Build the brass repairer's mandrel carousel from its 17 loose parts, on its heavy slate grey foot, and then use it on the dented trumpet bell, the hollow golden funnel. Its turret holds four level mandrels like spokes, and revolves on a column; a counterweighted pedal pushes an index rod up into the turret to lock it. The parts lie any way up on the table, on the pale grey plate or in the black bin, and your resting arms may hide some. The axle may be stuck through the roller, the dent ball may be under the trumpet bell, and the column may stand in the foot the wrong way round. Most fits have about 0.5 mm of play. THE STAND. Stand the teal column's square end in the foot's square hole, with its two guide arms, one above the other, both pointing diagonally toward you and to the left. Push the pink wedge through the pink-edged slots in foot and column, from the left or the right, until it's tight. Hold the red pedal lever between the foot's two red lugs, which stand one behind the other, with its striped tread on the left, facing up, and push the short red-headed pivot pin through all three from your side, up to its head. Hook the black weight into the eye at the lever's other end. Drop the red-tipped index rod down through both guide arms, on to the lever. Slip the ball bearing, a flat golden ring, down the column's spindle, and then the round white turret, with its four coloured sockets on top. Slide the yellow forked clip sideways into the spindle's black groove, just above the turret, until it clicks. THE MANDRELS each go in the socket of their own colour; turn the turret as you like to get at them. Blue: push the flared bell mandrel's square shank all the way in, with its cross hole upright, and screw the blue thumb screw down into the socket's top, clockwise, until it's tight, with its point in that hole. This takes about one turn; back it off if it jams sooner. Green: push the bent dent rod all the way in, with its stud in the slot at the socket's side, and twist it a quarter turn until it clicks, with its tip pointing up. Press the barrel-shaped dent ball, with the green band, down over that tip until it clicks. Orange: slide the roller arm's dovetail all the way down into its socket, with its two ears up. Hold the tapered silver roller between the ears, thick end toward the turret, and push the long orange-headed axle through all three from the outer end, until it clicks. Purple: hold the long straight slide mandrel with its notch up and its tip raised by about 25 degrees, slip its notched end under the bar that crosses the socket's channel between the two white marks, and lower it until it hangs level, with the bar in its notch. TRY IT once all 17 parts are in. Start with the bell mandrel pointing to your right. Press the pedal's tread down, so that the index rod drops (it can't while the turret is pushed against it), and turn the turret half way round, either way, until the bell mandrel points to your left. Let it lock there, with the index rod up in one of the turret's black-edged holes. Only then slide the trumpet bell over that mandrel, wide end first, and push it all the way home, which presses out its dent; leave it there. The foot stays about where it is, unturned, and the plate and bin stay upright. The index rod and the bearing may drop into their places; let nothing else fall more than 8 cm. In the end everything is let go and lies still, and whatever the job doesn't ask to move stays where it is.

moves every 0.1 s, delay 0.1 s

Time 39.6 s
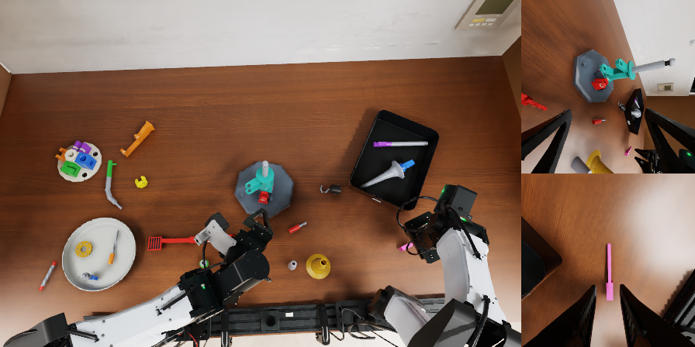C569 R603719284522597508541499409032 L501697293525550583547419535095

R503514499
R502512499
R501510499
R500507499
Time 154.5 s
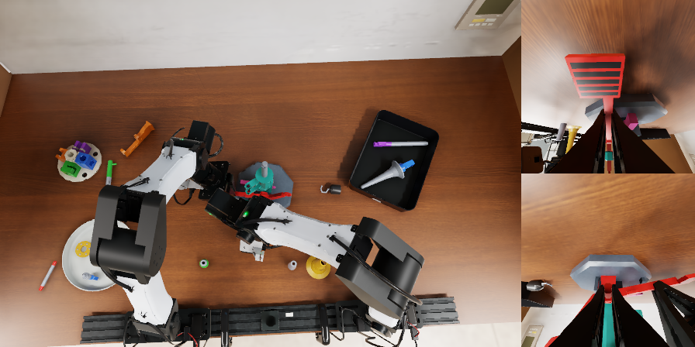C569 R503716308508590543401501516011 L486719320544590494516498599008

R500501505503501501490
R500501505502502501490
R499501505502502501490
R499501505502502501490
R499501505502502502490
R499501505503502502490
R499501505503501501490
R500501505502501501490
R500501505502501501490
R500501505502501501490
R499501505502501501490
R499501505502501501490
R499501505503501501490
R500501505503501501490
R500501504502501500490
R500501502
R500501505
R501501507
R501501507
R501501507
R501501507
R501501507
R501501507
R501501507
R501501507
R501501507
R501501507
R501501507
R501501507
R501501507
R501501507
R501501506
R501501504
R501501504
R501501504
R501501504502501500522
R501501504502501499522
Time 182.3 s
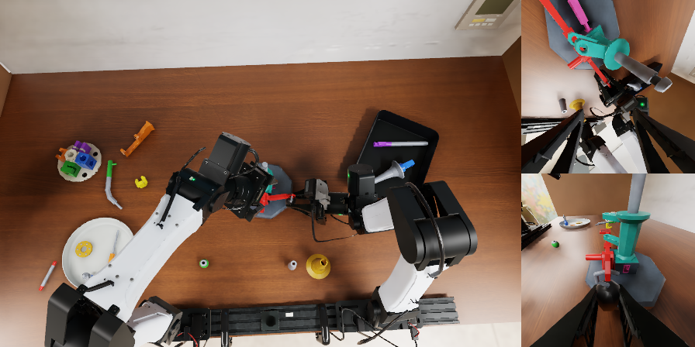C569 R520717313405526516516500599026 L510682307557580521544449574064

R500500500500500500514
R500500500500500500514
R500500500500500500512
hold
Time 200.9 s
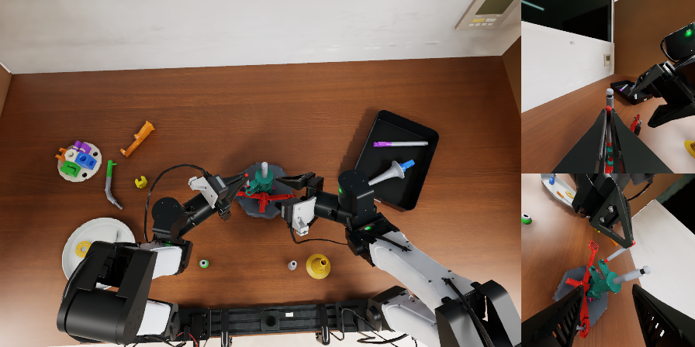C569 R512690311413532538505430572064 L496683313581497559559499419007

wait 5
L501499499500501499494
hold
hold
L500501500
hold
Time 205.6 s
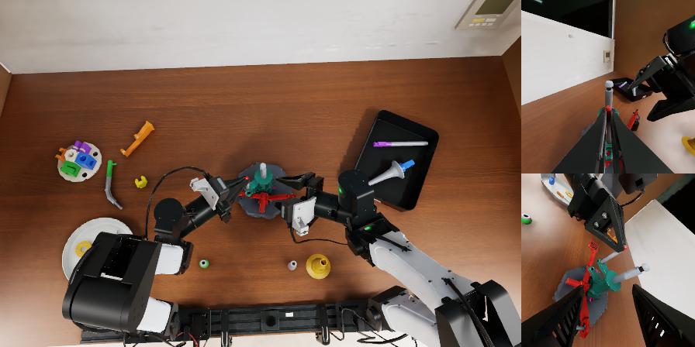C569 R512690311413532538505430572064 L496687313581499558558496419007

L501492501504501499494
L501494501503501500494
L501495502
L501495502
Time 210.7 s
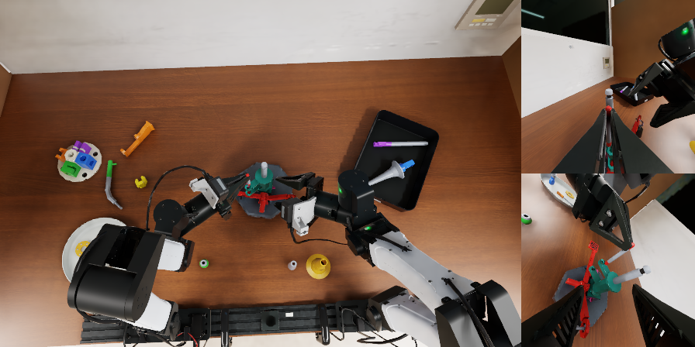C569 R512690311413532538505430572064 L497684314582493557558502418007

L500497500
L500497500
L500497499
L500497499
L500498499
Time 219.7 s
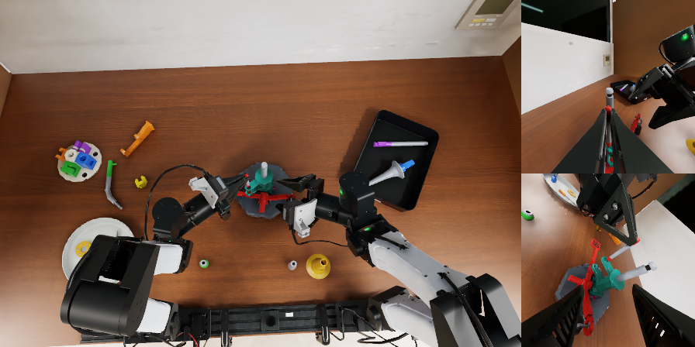C569 R513693311413532538505430571064 L496684313581496558558501419007

L501505498
L501505498
L501505498
L501505498
L500505498
L500505498
L501505498
L500505498
L500505498
L500505498
L500504498
L500504498
L501504499
L501504499
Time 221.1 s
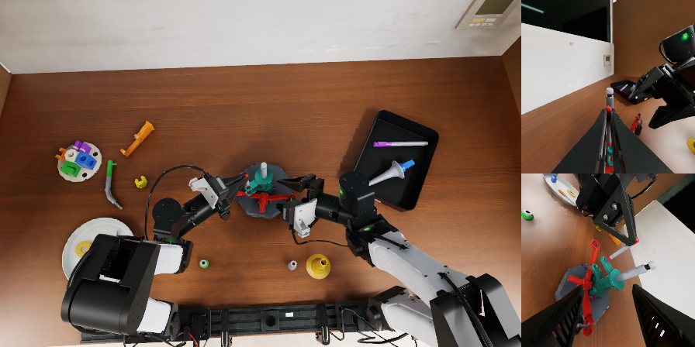C569 R513692311413532538505430571064 L496684313581496558558501419007

L500504499
L500504499
L500503499
L500504499
L500503500
L500503500
L500502500
L500502500
L500502500
L500502500
L500502500
L500502500
L500502500
L500502500
L500503500
L500504500
L500506500
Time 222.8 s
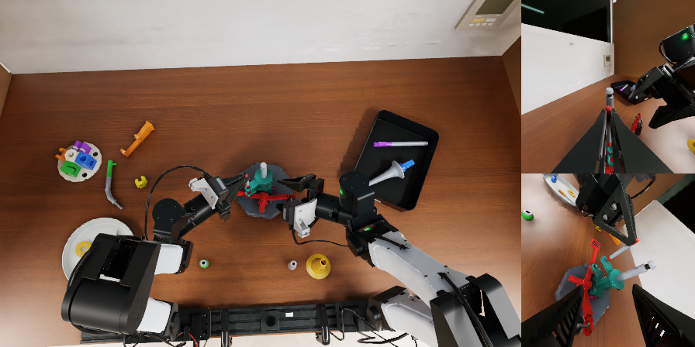C569 R513692311413532538505430571064 L496684313581496558558501419007

L500508500
L500510500
L500513500497500500494
L500513500496500500494
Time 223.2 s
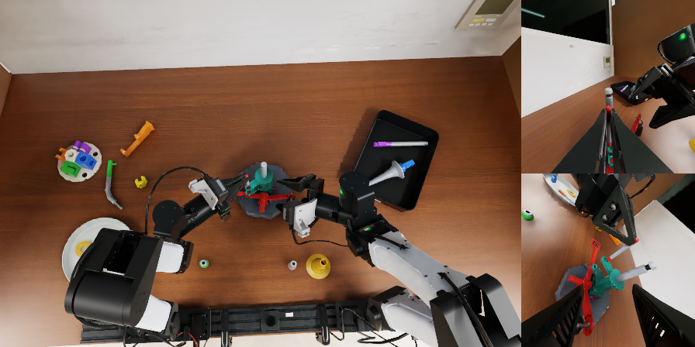C569 R513692311413532538505430571064 L496684313581493558558503419007

L501513500495500500494
L500513501494500501494
L500512501494500501494
L500512500494500501494
L500512501494500501494
L500512501494500501494
L500512501494500501494
L500512501494500501494
L500512501494500501494
L500512501494500501494
L500512501494500501494
L500512501494500501494
L500504501497500500494
L500496501500500500494
L500496501
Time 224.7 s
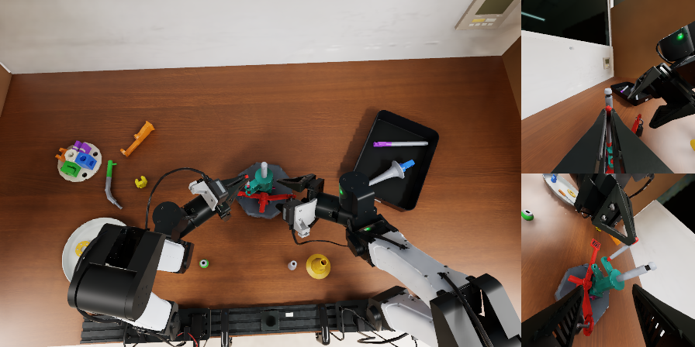C569 R513692311413532538505430571064 L496684313581493558558504419007

L500497501
L500497501
L500497501
L500497501
L500497501
L500497501
L500497501
L500497501
L500496501
L500497501
L500497501
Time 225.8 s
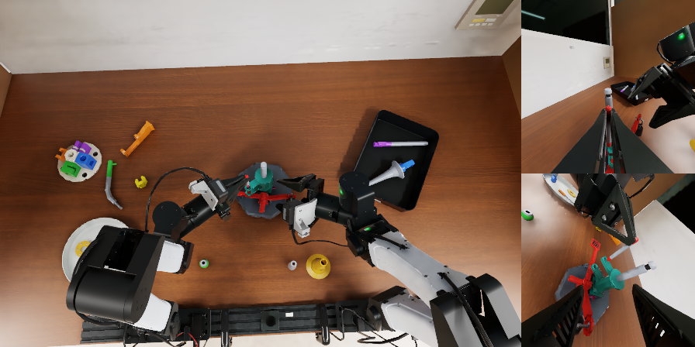C569 R513692311413532538505430571064 L496684313581493558558504419007

L500497501
L500497501
L500497501
L500497501
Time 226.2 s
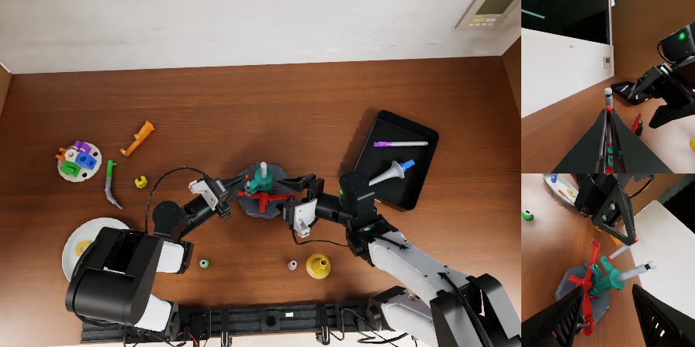C569 R513692311413532538505430571064 L496684313581494558558503419007

L500497501
R502501489488497504500 L500497501
R503502478476493508500 L500497501
R504497479471493512500 L500497501
R503488486472495515500 L500497501
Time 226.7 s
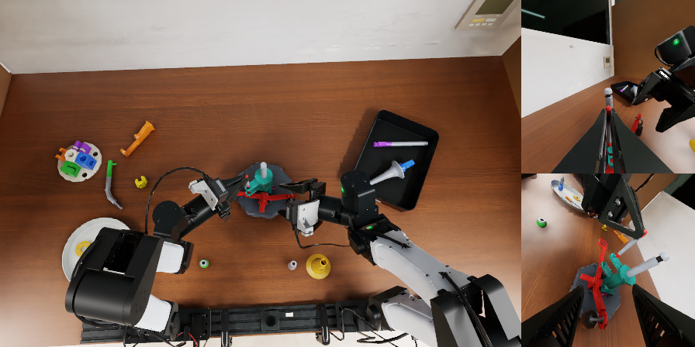C569 R515696308412536531505443582064 L496684313581494558558503419007

R503488496472497515500 L500497501
R503494501471498513500 L500497501
R502500505472499511500 L500497501
R502501507475500510500 L500497501
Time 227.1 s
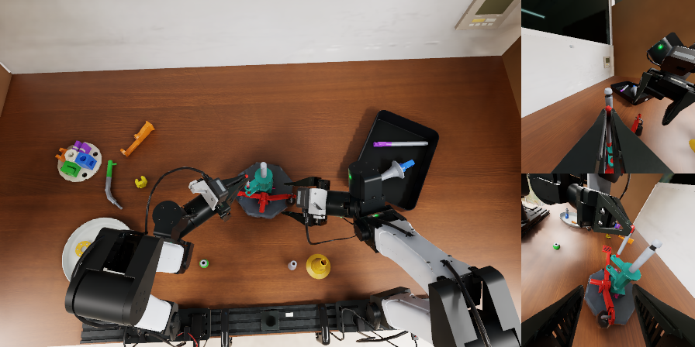C569 R517695308408532521511469595064 L496684313581494558558503419007

R501503509478500508500 L500497501
R501505510480501507500
R499507511484501506500
R499508510486501504500
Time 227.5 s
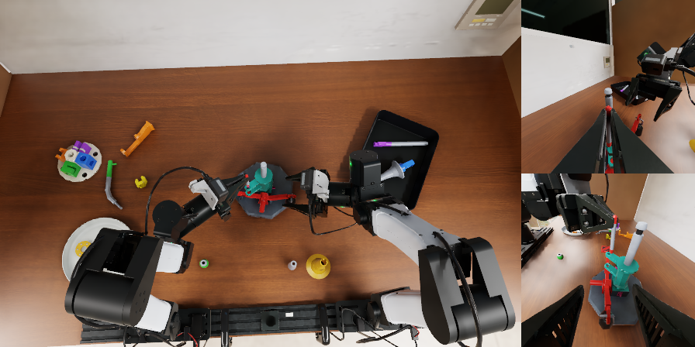C569 R517697313406530517515492599064 L496684313581494558558503419007

R499505506491500503500
R499501501495499502500
R499499498498499502500
R499499498
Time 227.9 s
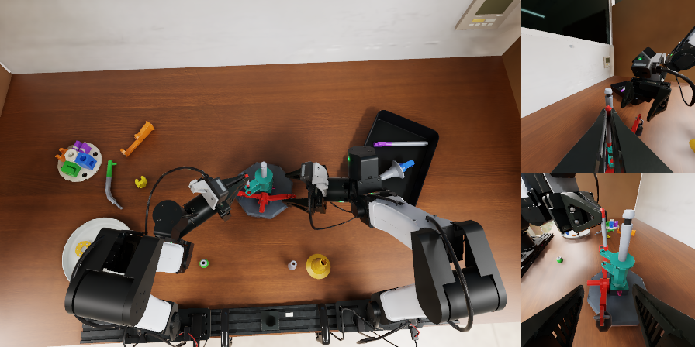C569 R517699315406530515516501599064 L496684313581494558558503419007

R500499498
R500500497
R500500498
R500501498
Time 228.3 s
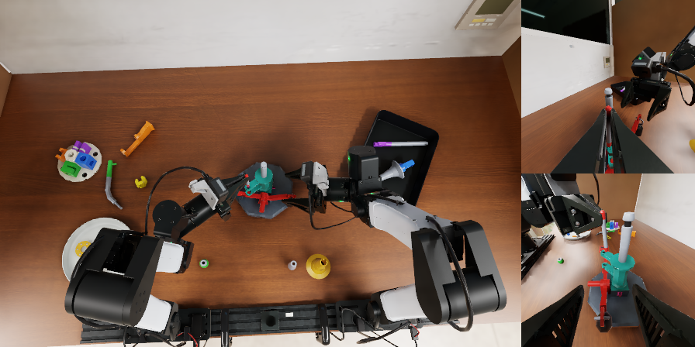C569 R517699315405529515516501599064 L496684313581494558558503419007

hold
hold
hold
L500497500
L500495500
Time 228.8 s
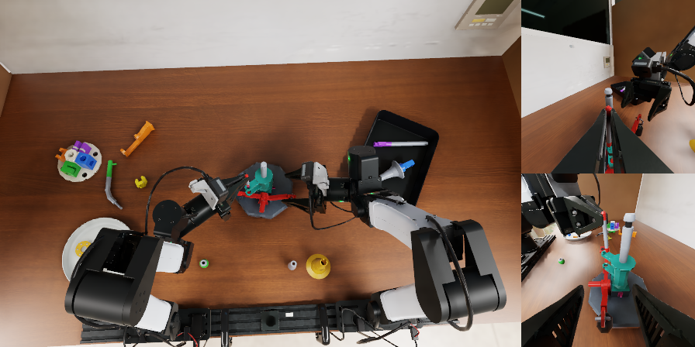C569 R517699315405528514515501599064 L496684313581494558558503419007

L500492500
L500490500
L499488500
L499487500503500499494
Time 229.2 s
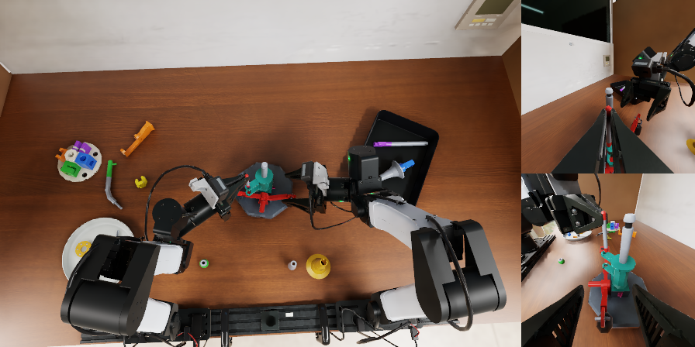C569 R517699315405528514515501599064 L496683313581496558558501419007

L500488500504500499494
L499490501503499499494
L499492501
L499492501
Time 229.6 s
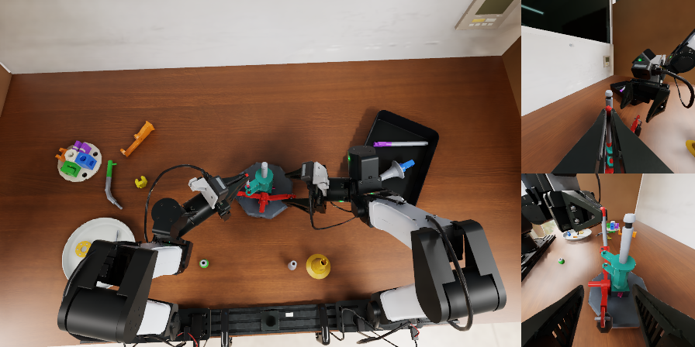C569 R517699315405528514515501599064 L496682313581496558558501419007

L500492500
L500493500
L500494501
L500496501
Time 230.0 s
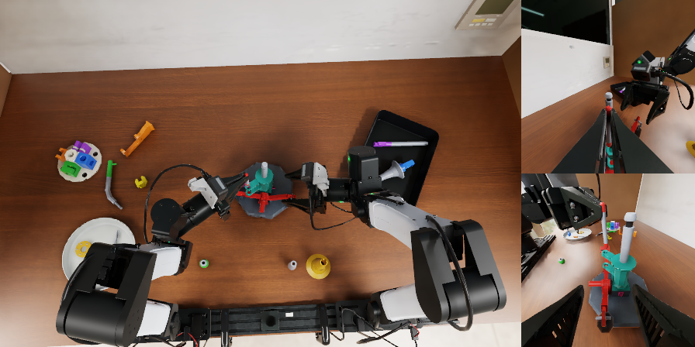C569 R517699315405528514515502599064 L496681313581495558558502419007

L500497501
L500498500
hold
hold
hold
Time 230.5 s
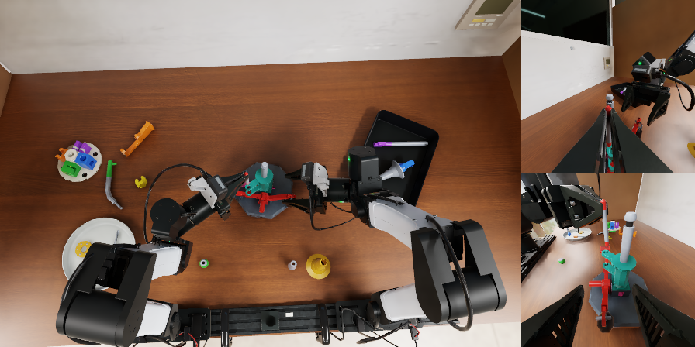C569 R517699315405528514515502599064 L496680313581494558558502419007

hold
R502490502495501498482 L500500501493500500494
R503481504491502496482 L499500503485499499494
R503453515498503496491 L494480503484495492494
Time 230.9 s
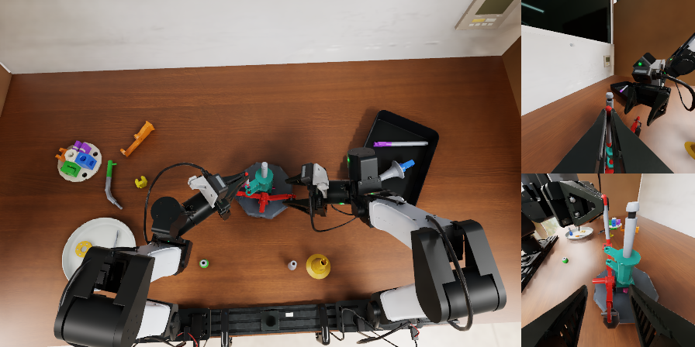C569 R518701312406532511516512598051 L496681313581498558558498419007

R502427527509504497500 L489462503485491485494
R503412525514505497500 L483452502483488477494
R505409517514505496500 L480450502480486472494
R507409506513505496500 L478457503477485467494
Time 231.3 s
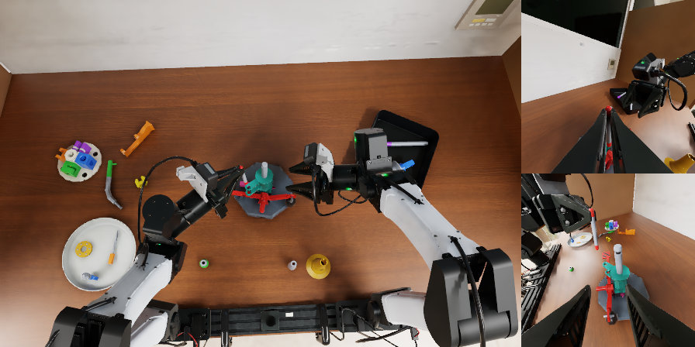C569 R519683316408536513520515597046 L494669313576496565563477426007

R508409499514506495500 L476461504476485464494
R509412488514506495500 L476467506475486462494
R510414479514506494500 L476470506476487461494
R511419470514507494500 L477471506480489462494
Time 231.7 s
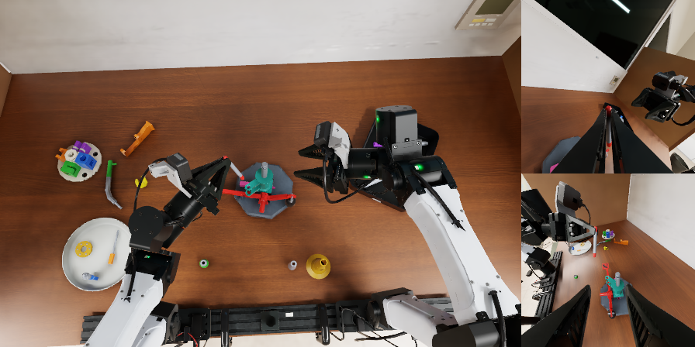C569 R522657314411540520526508596046 L488654312563488577558441444007

R513422464515508494500 L478472506482490463494
R516429457514509493500 L481477506485492466494
R518434452514510492500 L483480506487494469494
R522436457518514492500 L485484506489495473494
